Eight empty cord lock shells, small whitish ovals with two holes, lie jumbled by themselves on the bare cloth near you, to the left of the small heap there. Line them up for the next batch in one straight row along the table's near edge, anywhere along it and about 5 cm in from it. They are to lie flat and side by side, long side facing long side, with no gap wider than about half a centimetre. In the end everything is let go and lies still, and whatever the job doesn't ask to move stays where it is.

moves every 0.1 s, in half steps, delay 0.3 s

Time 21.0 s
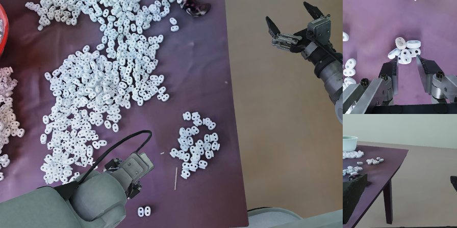C574 R566701377460523589591499541101e625700224 L475733281504596528565518426023e417594227

L499514502
L498508503
L499504502e509488528
L499502502500500500485e511484529
L497504498499500502485
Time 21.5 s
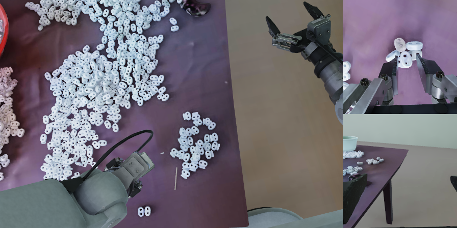C574 R566701377460523589591499541101e625700224 L475737282504596527565518426023e419593235

L497502498500498500490
L499502497500500500494
L497502496500500500494
L499502497500500500494
hold
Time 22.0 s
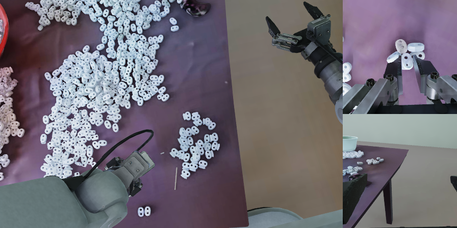C574 R566701377460523589591499541101e625700224 L475737282504596528565519426015e420592238

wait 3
L497484496
L497466494
L503464483503486495490
L506476469507474488490e491494433
L509488443509458480490
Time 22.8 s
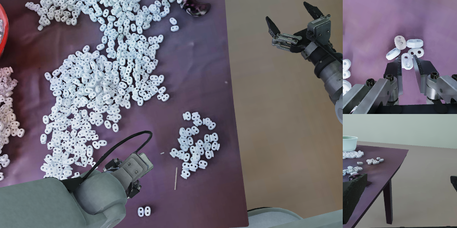C574 R566701377460523589591499541101e625700224 L474736281504596527565518426015e420591236

L506492428511446476490
L508502415512440475490
L505512413509440475490
L507520426506454481490
L505520446504468484490
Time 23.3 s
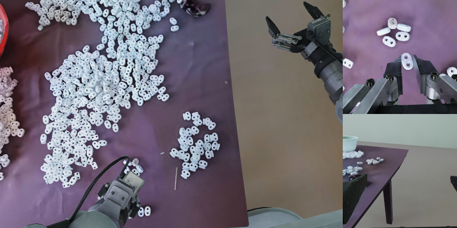C574 R566701377460523589591499541101e625700224 L474732269507593537588512454015e418589220

L504514472503482490490
L499506490
L502498505
L503498506
L503498506
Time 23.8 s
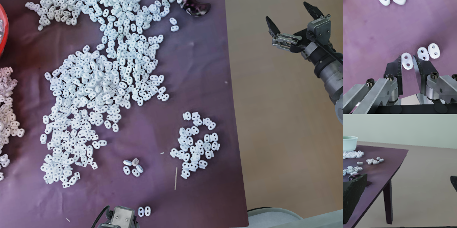C574 R566701377460523589591499541101e625700224 L475736256506590543599501484014e417594215

L503498506
L502498505
L500498504
L501498503
hold
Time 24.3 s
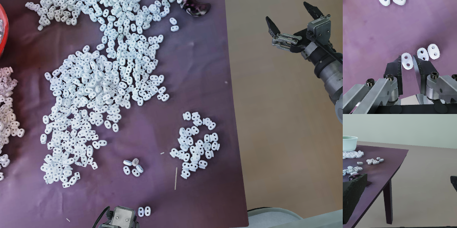C574 R566701377460523589591499541101e625700224 L475736256506590544599501484014e417595214

L501508503
L500518504499498502490
L497520501
L498512499
L497508498
L498506499
L498504499500500500514
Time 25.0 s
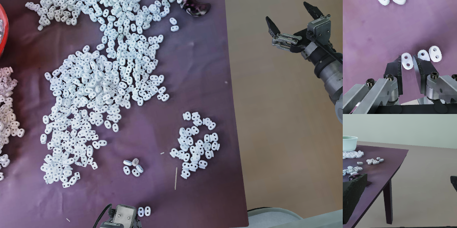C574 R566701377460523589591499541101e625700224 L475738257506590544599501485014e416598211

L499502497498500499508
L499502497498500499506
hold
hold
hold
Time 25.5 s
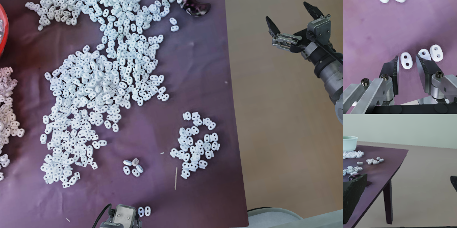C574 R566701377460523589591499541101e625700224 L475739257506590543599501485022e416599211

L499492497
L498484495
L502474492
L502470492
L498474512494516503507
L496480532490530506507
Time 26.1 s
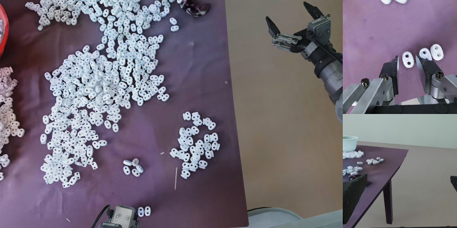C574 R566701377460523589591499541101e625700224 L475737256506590543599501484022e417596214

L489482569488550509505
L485488583482562513500
L475490603485566515500
L477492602483568514500
L480498581487552511500
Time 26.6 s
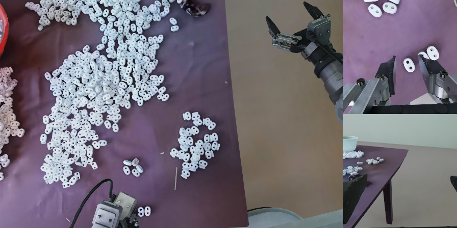C574 R566701377460523589591499541101e625700224 L474733261512595530591501458028e421584223

L486498566492538509500
L494502527495520504500
L498502512499506502500
hold
hold
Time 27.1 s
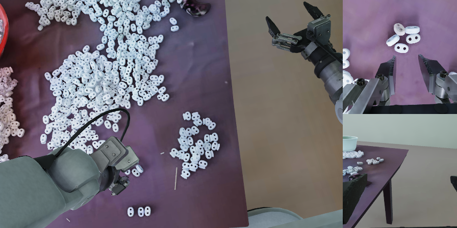C574 R566701377460523589591499541101e625700224 L470731279513598512563501422028e425579238

hold
hold
L503518502
L507536508500498500500
L508536507
L505528503
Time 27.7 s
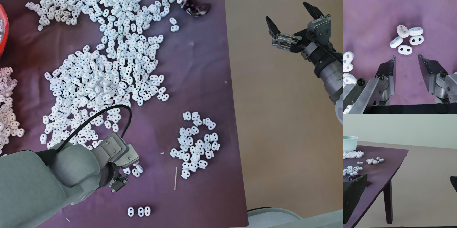C574 R566701377460523589591499541101e625700224 L470732280513599511562501421028e426579240

L504518500
L503514502
L505508503
L504502505
L503500504500500500480
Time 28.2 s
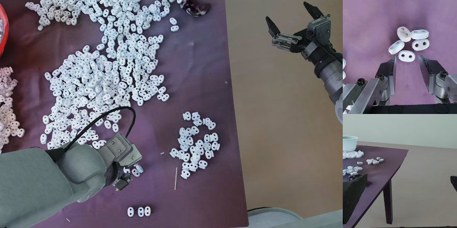C574 R566701377460523589591499541101e625700224 L471739281512599511562501422028e424585245

L501500503500500500480
L500500500500500500486
L500500500500500500488
L500500500500500500488
L500500500500500500488
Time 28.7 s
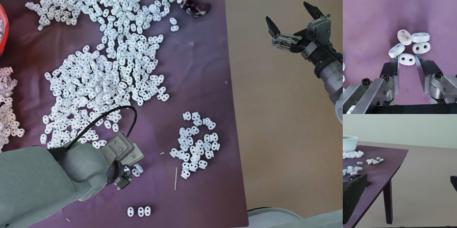C574 R566701377460523589591499541101e625700224 L471740282512599511562501422021e424586246

L500482500
L499464497
L499460481501508498490
L499468461501516498490
L498480435498524499490
L498486418498532499490
L495500410498534499490e506478478
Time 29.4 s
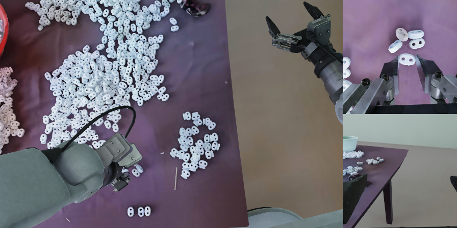C574 R566701377460523589591499541101e625700224 L471734279513599511559501419021e425581242

L495512410498532499490e501492487
L500520427498524499490
L502522444498518499490
L504514468498510499490
L503506486
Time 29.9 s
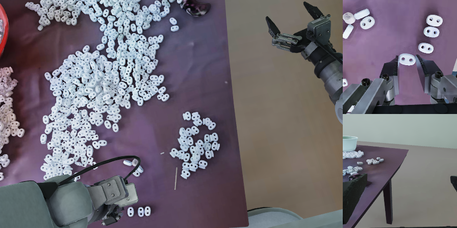C574 R566701377460523589591499541101e625700224 L469734261516599507533502406021e427575237

hold
hold
hold
hold
L503510499500500500507
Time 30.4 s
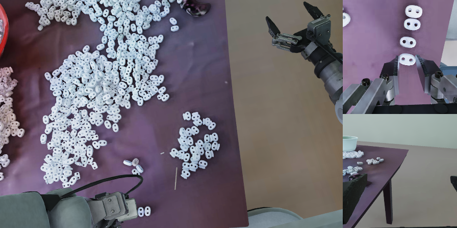C574 R566701377460523589591499541101e625700224 L469736255516599505528501404021e426577239

L503520499
L500520500
L497512501
L502506501
L508502502
L512500502
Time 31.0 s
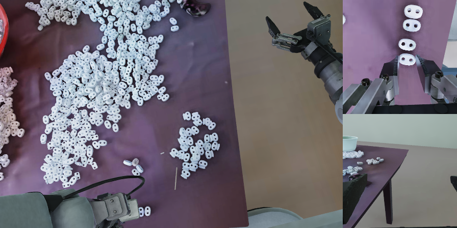C574 R566701377460523589591499541101e625700224 L470739255516599505527501404021e425580239

L516500500
L516500500
L516500500
L512500500
L507502499
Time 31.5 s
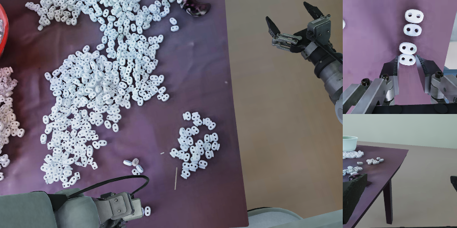C574 R566701377460523589591499541101e625700224 L472739256516599505527501404021e424581240

L503502499500500500514
L503502499500500500514
L501500498500500500511
hold
hold
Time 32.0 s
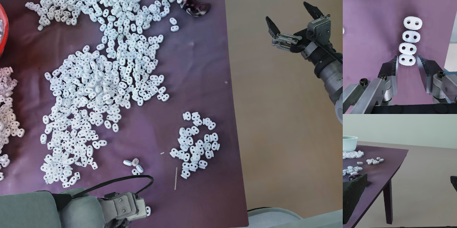C574 R566701377460523589591499541101e625700224 L473740256516599505527501404028e424582240

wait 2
L500486500
L498470499
L502462522503484506487
L507462545506470515487
L524470575510456524491
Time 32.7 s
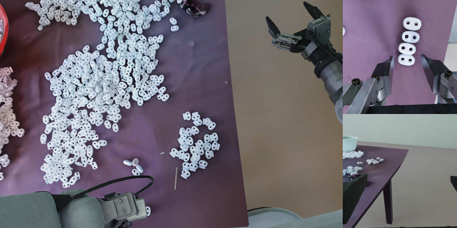C574 R566701377460523589591499541101e625700224 L473738256516599506527501404035e424582240

L533478596514446528500
L546488602515442527500e488610594
L544496602514442528500e546574684
L533502588509450528500e577542702
L530502577509454525500e593530683
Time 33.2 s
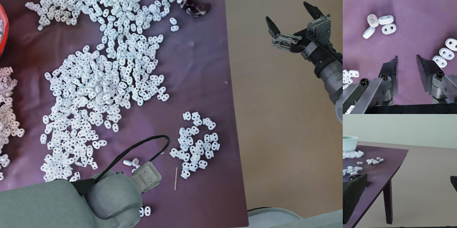C574 R566701377460523589591499541101e625700224 L474731271492599514560516421023e422589239

L525502549505474516500e564518611
L517502523
L503504502
hold
hold
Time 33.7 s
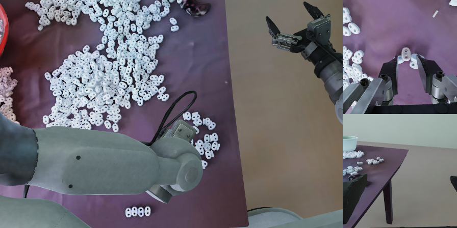C574 R566701377460523589591499541101e625700224 L480731286470594514578533446023e434597270

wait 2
L495518504
L489534508499500497500
L488536505
L487530499e522492526
L493520501e531482531
L489510503
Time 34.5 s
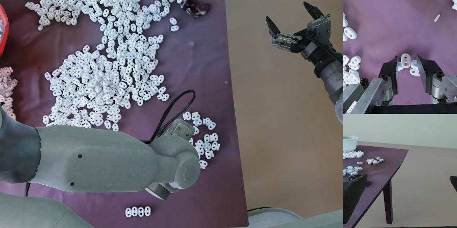C574 R566701377460523589591499541101e625700224 L479735288472595514578532445023e434600271

L492504502
L495502497
L496502495e515486511
L497502494e517484514
L497498498499502502485
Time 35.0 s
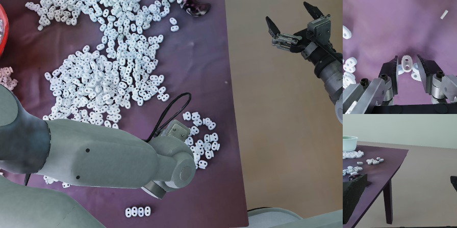C574 R566701377460523589591499541101e625700224 L478738288471595514578531445023e437599275

L499498497500500500485
L500498500500500500490
L500498500500500500495
L500500500500500500495
L501500498500500500495
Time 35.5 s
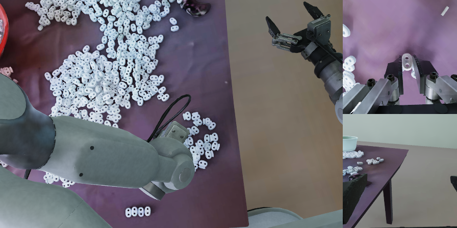C574 R566701377460523589591499541101e625700224 L477739287471595514578531445013e439596276

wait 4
L501482498
L504464497
L496466479512488491490
L488476459522478480490
L474488412529462468504
L469492396538452461500
L468508372538446457490
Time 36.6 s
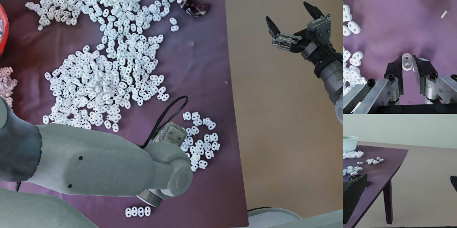C574 R566701377460523589591499541101e625700224 L477733286475595519582531452013e434594267

L468518372538446457490
L467524395532454463504e487512413
L466530401523462472500e491528435
L474526435507480488490
L489512478
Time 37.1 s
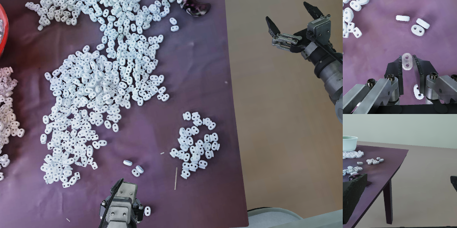C574 R566701377460523589591499541101e625700224 L471732266494588547599510495013e416597227

L497502501502500501504
hold
L497502501500500500490
hold
L499500502500502500504
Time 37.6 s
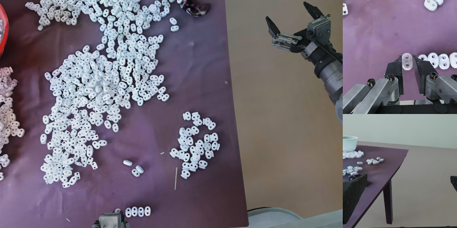C574 R566701377460523589591499541101e625700224 L468736256495585553600500508013e415600219

hold
L499500502500500500490
hold
L500500500500500500504
L500510500
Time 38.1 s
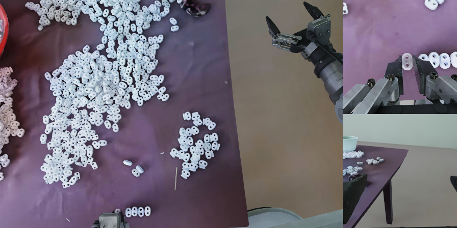C574 R566701377460523589591499541101e625700224 L468736256496585552600500507013e415600219

L500520500500500500490
L500520500
L501512498500500500504
L501506498
L502506497498500499490
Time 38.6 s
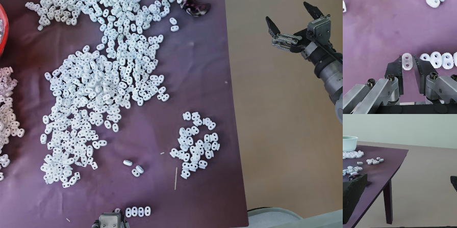C574 R566701377460523589591499541101e625700224 L467738256496585552600501507013e415602217

L501504498498500499514
L501502498500500500510e500502484
L500502496500500500507e500502484
hold
hold
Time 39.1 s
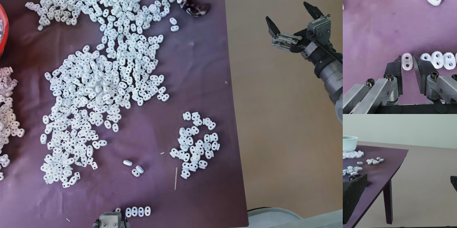C574 R566701377460523589591499541101e625700224 L467739257496585552600500507018e415604215

hold
hold
hold
hold
hold
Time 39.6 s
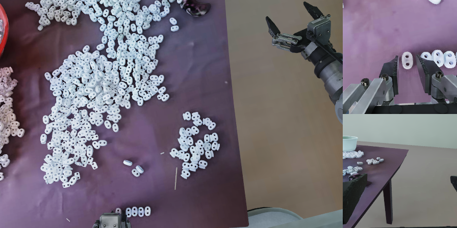C574 R566701377460523589591499541101e625700224 L467739256496585552600500507022e415604213

L501492498
L500482496
L501472494
L502470492
L507472516497502501507
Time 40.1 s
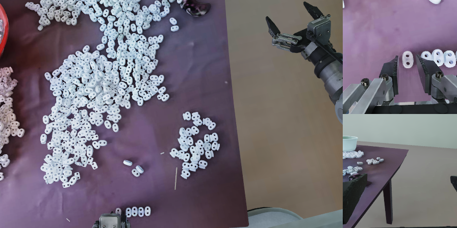C574 R566701377460523589591499541101e625700224 L467739256496585552600500507022e415603214

L510476540497502501507e505474498
L516478573498504499505e505480487
L516482587496502500500
L519484593493506501500
L521486590488508500500
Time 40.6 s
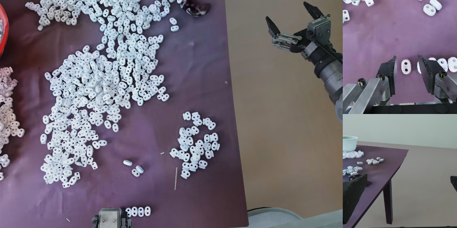C574 R566701377460523589591499541101e625700224 L468733259496587550600501507027e416596219

L516488582485510503500
L511488579482512504500
L508492568476514502500e493536537
L505492560470514504500e505472626
L505494553464520507500
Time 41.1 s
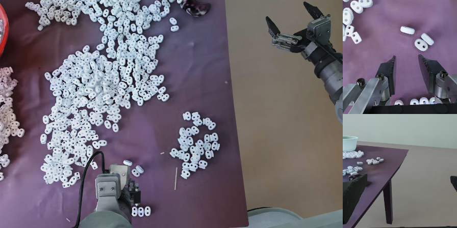C574 R566701377460523589591499541101e625700224 L472732276497593536600503500028e416599215

L507496545459524507500
L500498537455524507500
L497498530452524508500
L494500522459520507500e594446642
L495500518469514506500e633422643
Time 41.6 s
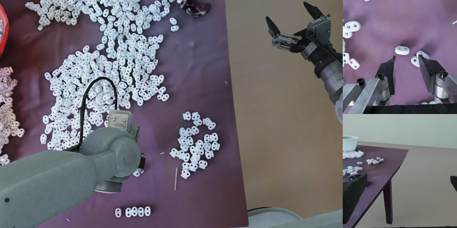C574 R566701377460523589591499541101e625700224 L474731285497600502599503483028e421594242

L484500507483508506500
L479498509496502507500
L492500498
hold
hold
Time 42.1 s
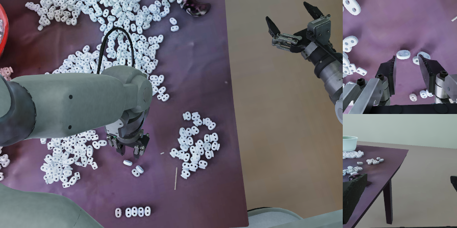C574 R566701377460523589591499541101e625700224 L474731289492597476595500470028e442581272

L497518494499502502500
L495534488496504503500
L496538486e538508542
L498530492e547496543
L492518493
L494514494
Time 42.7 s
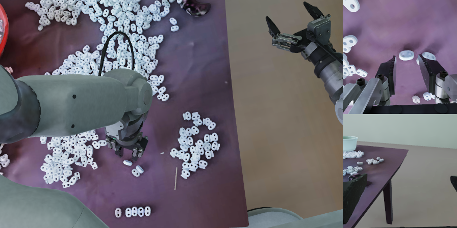C574 R566701377460523589591499541101e625700224 L473735287491596474595501469028e444583274

L500510496e539488524
L501506498e552480529
L494498499499502502480
L496498500500500500480
L499500502500500500486e518492508
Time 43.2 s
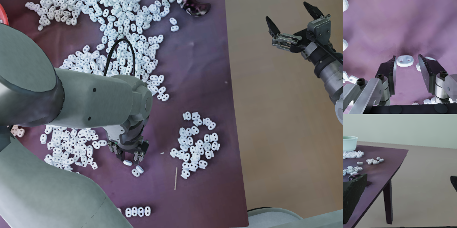C574 R566701377460523589591499541101e625700224 L473739286491596474595500469028e452582281

L500500500500500500488e518494508
L499500502500500500488
L500500500500500500488
hold
hold
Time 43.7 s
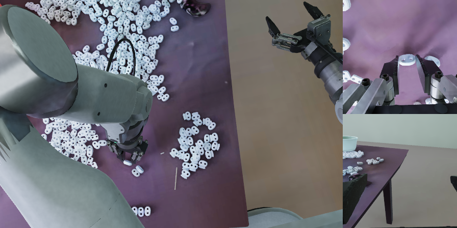C574 R566701377460523589591499541101e625700224 L472739286490596474595501468021e457580284

hold
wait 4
L501482503
L503464504
L496468491509514489490
L492484473517528478490e461464446
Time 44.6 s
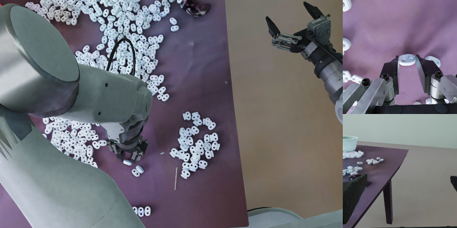C574 R566701377460523589591499541101e625700224 L472738286490596474595501468021e457579283

L487490442523540463490e426468411
L480488429530552455490
L479492419532554451490
L480496418533556450490
L476500420531556449490e416536384
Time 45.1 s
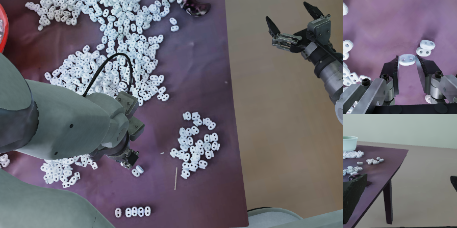C574 R566701377460523589591499541101e625700224 L470733283505599490582490444021e448572269

L465506428531552453490e422558397
L461516439534550455490
L459522438534552455490
L465526448525542464490e442612394
L469526469518528476490e455610381
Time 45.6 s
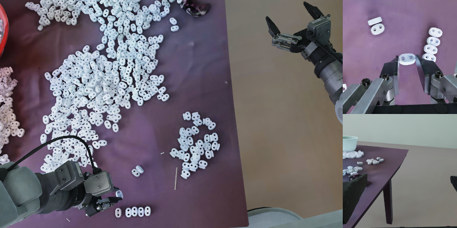C574 R566701377460523589591499541101e625700224 L468732264550587505533486407021e426579241

L484514500514512487490
L490506510505502498490
L497500505
hold
hold
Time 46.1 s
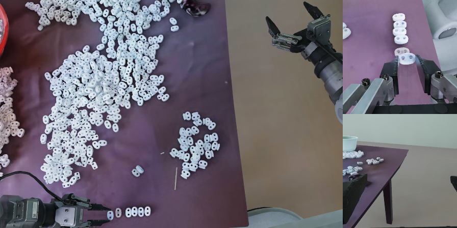C574 R566701377460523589591499541101e625700224 L463736254570571501503499400021e415600220

hold
L497512501503498504507
L496522500503498506500
L500518500e494532449
L503510502e496536442
L509504509
